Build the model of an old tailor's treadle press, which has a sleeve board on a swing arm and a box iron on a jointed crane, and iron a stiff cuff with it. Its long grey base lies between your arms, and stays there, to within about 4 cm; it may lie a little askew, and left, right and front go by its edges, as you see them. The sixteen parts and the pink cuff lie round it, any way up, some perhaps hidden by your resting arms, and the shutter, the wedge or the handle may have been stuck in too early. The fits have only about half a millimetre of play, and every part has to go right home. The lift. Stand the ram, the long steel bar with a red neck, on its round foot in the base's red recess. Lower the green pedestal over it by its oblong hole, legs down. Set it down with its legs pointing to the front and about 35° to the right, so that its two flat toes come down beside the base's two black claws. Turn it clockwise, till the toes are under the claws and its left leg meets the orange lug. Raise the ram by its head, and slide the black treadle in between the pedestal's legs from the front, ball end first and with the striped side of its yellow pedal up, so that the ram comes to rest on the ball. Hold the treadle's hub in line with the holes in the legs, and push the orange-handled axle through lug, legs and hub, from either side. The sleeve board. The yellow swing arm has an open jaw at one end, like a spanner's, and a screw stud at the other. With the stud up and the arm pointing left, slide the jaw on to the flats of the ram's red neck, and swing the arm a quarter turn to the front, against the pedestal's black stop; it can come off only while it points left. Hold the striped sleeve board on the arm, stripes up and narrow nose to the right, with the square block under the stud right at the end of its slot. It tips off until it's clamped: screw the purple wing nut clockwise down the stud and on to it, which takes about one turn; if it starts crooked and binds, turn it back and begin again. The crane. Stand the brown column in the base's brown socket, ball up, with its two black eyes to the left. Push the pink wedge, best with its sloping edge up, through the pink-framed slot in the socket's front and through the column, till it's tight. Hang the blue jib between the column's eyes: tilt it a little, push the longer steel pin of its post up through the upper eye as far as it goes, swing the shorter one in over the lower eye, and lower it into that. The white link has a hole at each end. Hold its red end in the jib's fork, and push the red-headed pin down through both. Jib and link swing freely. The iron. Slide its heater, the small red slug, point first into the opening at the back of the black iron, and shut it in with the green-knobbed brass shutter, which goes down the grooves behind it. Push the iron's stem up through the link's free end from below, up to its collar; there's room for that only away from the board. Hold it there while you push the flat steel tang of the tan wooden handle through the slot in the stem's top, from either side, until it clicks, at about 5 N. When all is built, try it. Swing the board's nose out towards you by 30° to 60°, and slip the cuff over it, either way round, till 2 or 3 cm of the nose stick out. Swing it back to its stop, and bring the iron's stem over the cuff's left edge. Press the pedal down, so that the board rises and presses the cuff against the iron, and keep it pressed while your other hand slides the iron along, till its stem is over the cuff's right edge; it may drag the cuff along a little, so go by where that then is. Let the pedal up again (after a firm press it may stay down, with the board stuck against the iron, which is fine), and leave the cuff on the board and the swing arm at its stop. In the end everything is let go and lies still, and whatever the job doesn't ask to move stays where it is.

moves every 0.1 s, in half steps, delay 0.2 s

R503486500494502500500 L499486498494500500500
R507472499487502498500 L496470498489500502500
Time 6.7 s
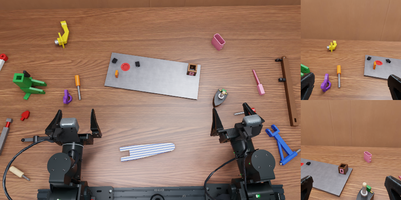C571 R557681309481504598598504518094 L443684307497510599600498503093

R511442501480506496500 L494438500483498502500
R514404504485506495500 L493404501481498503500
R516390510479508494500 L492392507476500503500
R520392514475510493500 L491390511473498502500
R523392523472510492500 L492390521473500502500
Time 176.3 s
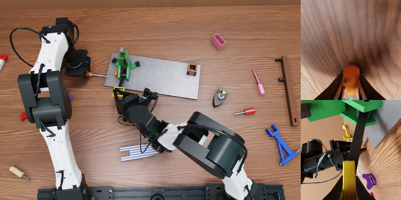C571 R467706331438523575496595468011 L438725356518598495510503599015

L559476501502504485490
L565474504504504483490
L569470503505504482490
L572470503505504482490
L572470501503504482490
L572470501503504482490
L571470502504504480490
L571470505505504482490
L572470503505504482490
L571470502503504482490
L572470501503504482490
L571470505505504482490
L565470504505504482490
L559470504504504480490
L554470504503504482490
L549470508505504482490
L500500500500500500490
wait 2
L503498497
L486490505502500499490
L469480514507500499490
L447468525513502499490
L427456535518502500490
L440460531517502498490
L446466529517504498490
L453470525514504498490
L459470526516504497490
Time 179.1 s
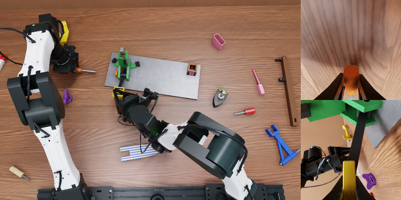C571 R467706331438523575496595468011 L426721359518598502509496599015

L467472523514504498490
L470482521511502498490
L474490522510502499490
L477496520509502498490
L485494516507502499490
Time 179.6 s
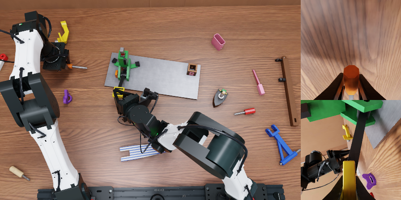C571 R467706331438523575496595468011 L420719362519598507511491599015

L489494515507502499490
L495494515507500499490
L495500515507500499490
L495504515507500499490
L495508510
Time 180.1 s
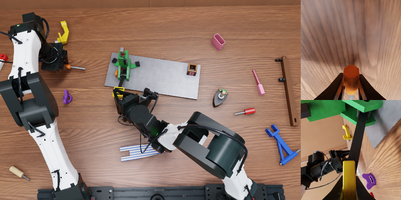C571 R467706331438523575496595468011 L418720362519598508512490599015

L497506505
L497504500
hold
hold
hold
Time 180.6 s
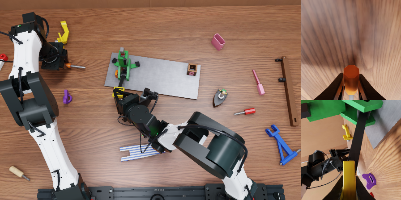C571 R467706331438523575496595468011 L418721364519598510512488599015

L500504500
L502508499499500498490
L502510499
L501510502
L500512503
L498512504
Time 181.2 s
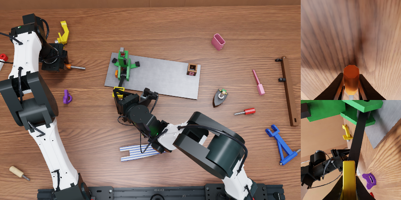C571 R467706331438523575496595468011 L418723363519598509512488599015

L498508504
L500506503
hold
hold
hold
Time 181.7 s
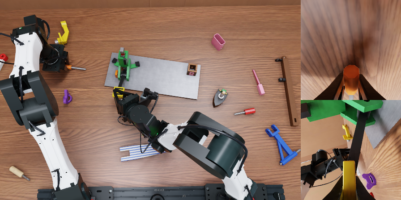C571 R467706331438523575496595468011 L418725364520598509512489599015

hold
L503498500500500500521
L504498499499500498521
L502486496499500498516
L499472496
L495456497
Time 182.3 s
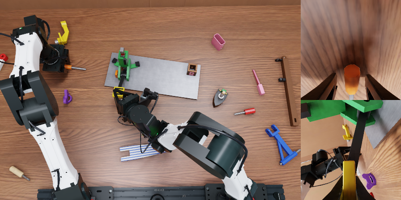C571 R467706331438523575496595468011 L418725364520598509512489599035

L490440504
L494424508508504503500
L501412507510508505500
L519400507514522509500
L533388511518534514500
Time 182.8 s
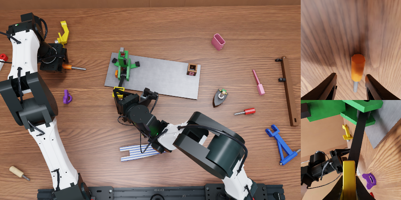C571 R467706331438523575496595468011 L418720361521598505513493599035

L549380510522544516500
L563370514526550520500
L563370511526552520500
L560376508526552520500
L556388507526552520500
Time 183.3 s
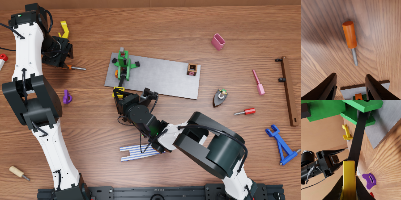C571 R467706331438523575496595468011 L428706361520598503537489592035

L555394502524550521500
L557398501524550521500
L557398501524550521500
L557402501524552521500
L557404498526552520500
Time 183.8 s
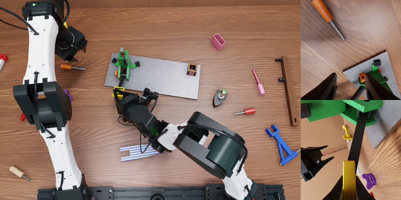C571 R467706331438523575496595468011 L439696362515599506562486577035

L557410498526552520500
L557412495524550519500
L557418495524550519500
L557422495524550519500
L557426492524550519500
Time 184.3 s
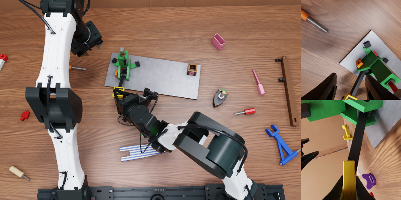C571 R467706331438523575496595468011 L453688362509599510586487549035

L557428492524550519500
L556432491524550519500
L553436494526548517500
L536442495523536514500
L526450490518532514500
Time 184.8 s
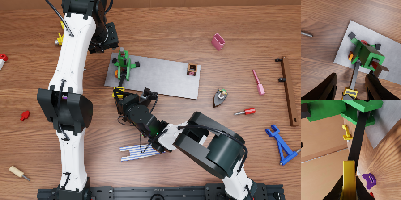C571 R467706331438523575496595468011 L466685362506599515598491518035

L522458492516528512500
L523460493516526512500
L521458490514520509500
L519456491515516508500
L516456494515514505500
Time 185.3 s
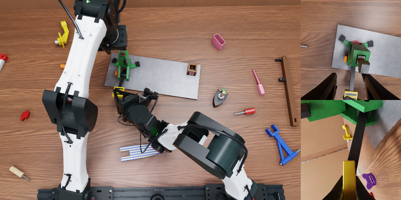C571 R467706331438523575496595468011 L471684361504598518600496500035

L516458491514514507500
L513456491514512507500
L512456492515512505500
L513456494515512505500
L509456492512508505500
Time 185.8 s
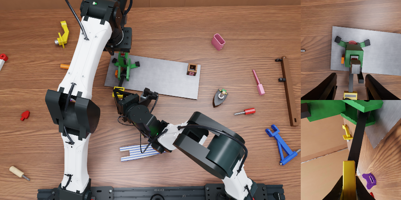C571 R467706331438523575496595468011 L474685361504598519600498493035

L508456491512506505500
L505454493513504502500
L502456493513502502500
L502454493513502502500
L502454493513502502500
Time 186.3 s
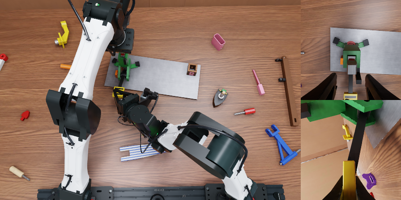C571 R467706331438523575496595468011 L475686361503598520599499490035

L502452493513502502500
L502452493513502502500
L502452493513502502500
L502452493513502502500
L502452493513502502500
L502458493510502502500
L502476496507500502500
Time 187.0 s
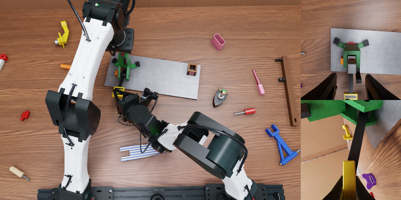C571 R467706331438523575496595468011 L475683361503597522599499489035

L502494499
hold
hold
hold
hold
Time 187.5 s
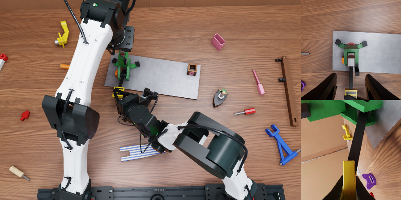C571 R467706331438523575496595468011 L475679360503597525599500489035

L503516503
L504530507
L501540507
L500536506
L498526504
L498518504
L498514504
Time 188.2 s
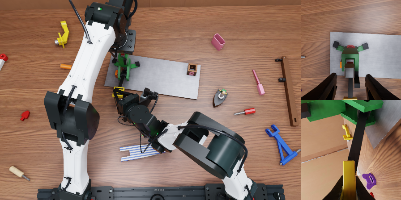C571 R467706331438523575496595468011 L476687362502597525599501488035

L498512504
L497508503
L497510505
L497512505
L497510505
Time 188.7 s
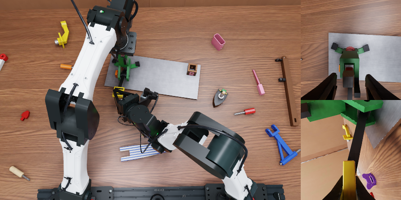C571 R467706331438523575496595468011 L476690363502597525599501489035

L496508501
L496506501
L496502501
L494500502
L495500504
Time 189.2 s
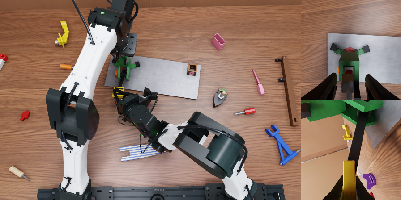C571 R467706331438523575496595468011 L476692363502597525599500489035

L496500501
L496500501
L496500501
L495498504
L495498504
L495498504
L497498503
L495498504
L495498504
L497498503
L497498503
L495498504
L495498504
L495498504
L495498504
L495498504
L497498503
L495498504
L495498504
L495498504
L495498504
L493498504
L493498504
L495498504
L495498504
L495498504
L495498504
L495498504
L495498504
L495498504
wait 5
L498498501500500500464
L500498503500500500464
L501498502500502500487
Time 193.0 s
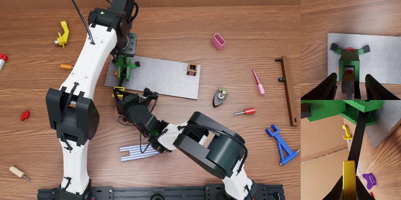C571 R467706331438523575496595468011 L476692363502597525599501489013

L504498502502502499487
L504498502502502499487
L504498502
L504498502
L504498502
L504498502
L504498502
L506498500
L504498502
L503498500
L504498502
L506498500
L506498500
L503498500
hold
L504498499
L504498502
L504498502
L504498502
L504498502
L503498500
L506498500
L504498499
L503498500
L503498500
L503498500
L506498500
R503500503 L501496504
R504502507 L498492510500500500490
R502502506 L498492510
L499494511
R500502503 L498508507
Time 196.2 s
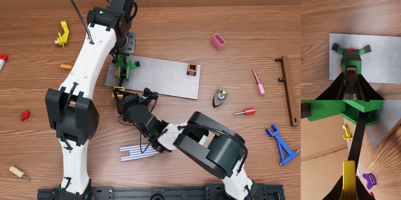C571 R467706331438523575496595468011 L476690364502597526599501489014

R500502503 L500512506
L500514506
L498514504
L498512504
L498514504
L500514506
L500514506
L500512506
L498512504
L500512506
L498514504
L498512504
L498512504
L498514504
L498514504
L498514504
L498514504
L498514504
L498512504
L498512504
L500512506
L498512504
L498512504
L498512504
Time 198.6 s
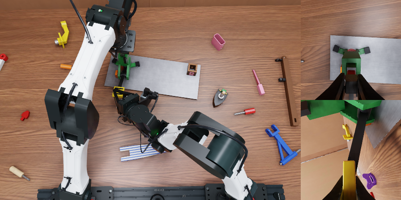C571 R467706331437523575496595468011 L476689364502596526599501489014

R500502503 L500512503
R500502506 L498512501
R500502506 L498512501
R500502506 L498514501
R500502506 L498512501
R500502506 L498512501
R500502506 L498512501
R500502503 L498512501
R500502503 L498512501
R500502503 L498512501
R500502503 L498512501
R501502504 L498510501
R500502503 L500504500
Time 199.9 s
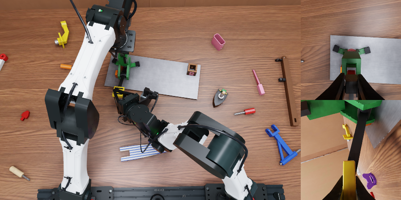C571 R467706331437523575496595468011 L476690364502597526599501489014

R500502503
R500502503
R501502504 L500498503
R503502503500498500491
R503502503
R501504502 L500496503
R501504502 L501494502
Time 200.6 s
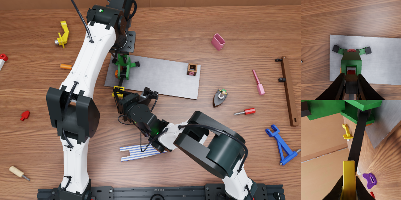C571 R467706331437523574496595468011 L475691364502597525599501489014

R501504502 L501496502
R501504502 L500496500
R501504502 L500496500
R501504502 L500496500
R501504502 L500496500
R501504502 L500496500
R501504502 L500496500
R501504502 L500496500
R501504502 L500496500
R501504502 L500496500
R501504502 L500496500
R501504502 L500496500
R501504502 L500496500
R501504502 L500496500
R501504502 L500496500
R501504502 L500496500
R501504502 L500496500
R501504502 L501496502
R501504502 L500496500
R501504502 L500496500
R501504502
R501504502
R500504500 L502496499
R498502501502502499491 L502496499
L502496499
L502496499
L502496499
L502496499
L502496499
R500504503 L502496499
R503504503 L502496499
R503504503 L502496499
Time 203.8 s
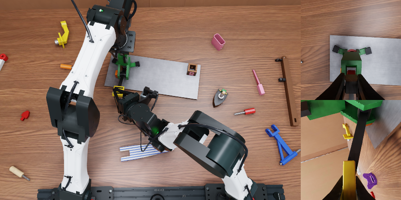C571 R467706332437522574496595468011 L475691365502597525599501489014

R504502502 L502496499
R504504502 L502496499
R504504502 L502496499
R503504500 L502496499
R503504500
R504504502 L500496500
R504504502 L500496500
R504504502 L500496500
R504504502
R504504502 L500496500
R504504502 L500496500
L498496501
L497496500
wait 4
L500498500500500500536
L500498500500500500536
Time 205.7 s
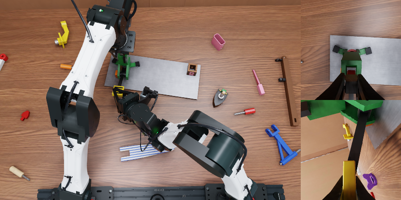C571 R467706332437522574496595468011 L475691365502597525599501489014

L500500500500500500524
L499504498
L498492494
L499480490
L499468490
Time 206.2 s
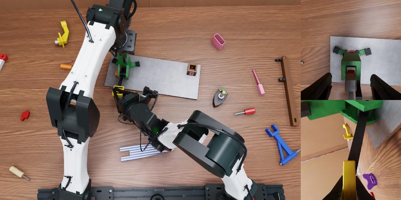C571 R467706332437522574496595468011 L475690365502597525599501489048

L498460489
L492460491500496500500
L486464491497492500500
L472476495496478498500
L462492502495466497500
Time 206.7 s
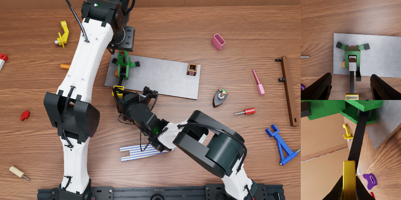C571 R467706332437522574496595468011 L474679362502597526599501489048

L447518506489456496500
L441532509486450496500
L440546510485448495500
L441550509485448495500
L440550507486448496500
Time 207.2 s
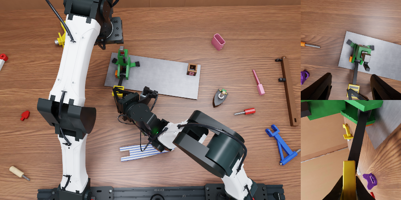C571 R467706332437522574496595468011 L464673362499596526599497515048

L441552506486448496500
L441556506483448496500
L440562505483446496500
L440570507485446495500
L439570506485446495500
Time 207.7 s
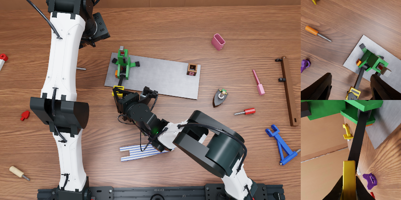C571 R467706332437522574496595468010 L452675362494597522588495546048

L439578503482448495500
L439584503482448495500
L440594502482448495500
L439598500482448495500
L439604497479448494500
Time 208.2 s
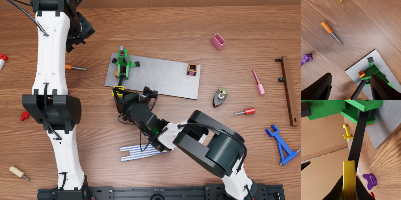C571 R467706332437522574496595468010 L439680364492598518568492573048

L439604497481448493500
L439612497481446493500
L444614496481448493500
L462596493482462495500
L471592491482468495500
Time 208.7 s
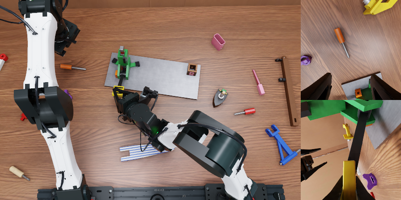C571 R467706332437522574496595468010 L426691365491599512540492591048

L474588491482470495500
L476590491482472495500
L479582492483478496500
L483574493486484496500
L486568491486488496500
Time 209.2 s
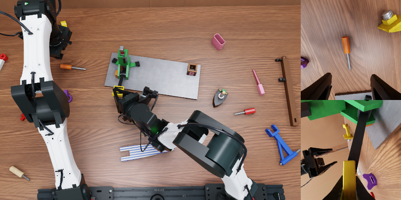C571 R467706332437522574496595468010 L421698365491599508524495597048

L488572489486488496500
L488576486483490496500
L492572485483492496500
L492570485483492496500
L492572485483492496500
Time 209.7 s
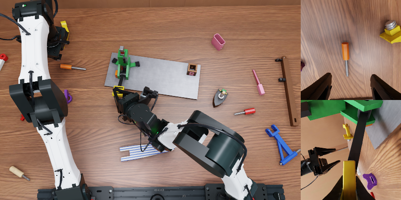C571 R467706332437522574496595468010 L418701366491599508516494598048

L491574487483492496500
L494572487483494496500
L498568486483496496500
L499562487485496495500
L499560487486498496500
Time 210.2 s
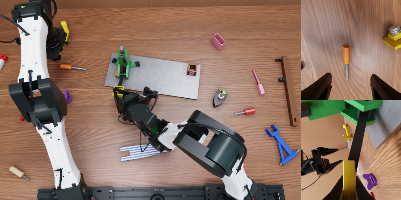C571 R467706332437522574496595468010 L416703366491599507513494599048

L499560487486498496500
L501558486485498495500
L500556484485498495500
L501554486486498496500
L501554486486498496500
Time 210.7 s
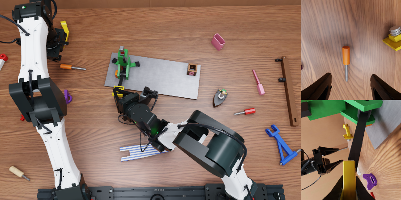C571 R467706332437522574496595468010 L416704366491599507512494599048

L502556485485498495500
L502556485485500495500
L502554485486500496500
L502554485486498496500
L502554485486498496500
L502550487486498496500
L502550487486500496500
L501550489486500496500
L502548487486500496500
L501548489488500495500
L502548490489500496500
L501548489489498496500
L502548487486500496500
L502548487486500496500
L502548487486500496500
L502546490489498496500
L501538492488500495500
L499528490486502496500
L498546494489502496500
L498570494490502495500
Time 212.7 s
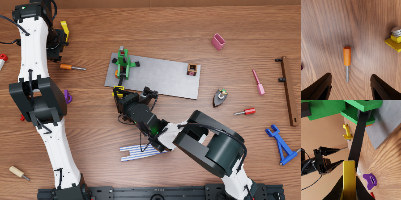C571 R467706332437522574496595468010 L416703365491599505512496599048

L498590489488502495500
L498592480485502495500
L501566483488502495500
L503560482489502496500
L501560486489502496500
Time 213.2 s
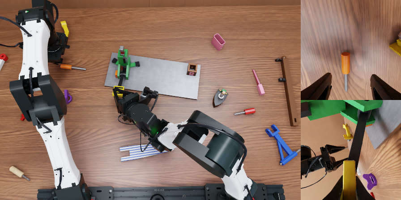C571 R467706332437522574496595468010 L415712366491600504511497599048

L503560482489502496500
L501556486489502496500
L501558480489502496500
L500556482489502496500
L501554477488502495500
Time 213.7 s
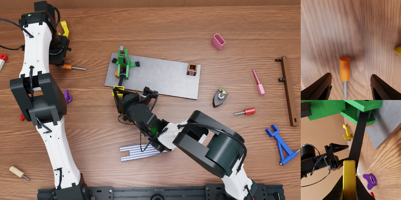C571 R467706332437522574496595468010 L415715367491599505511496599048

L501550480489502496500
L503554482489504496500
L503552482489504496500
L503548482489504496500
L503546479489502496500
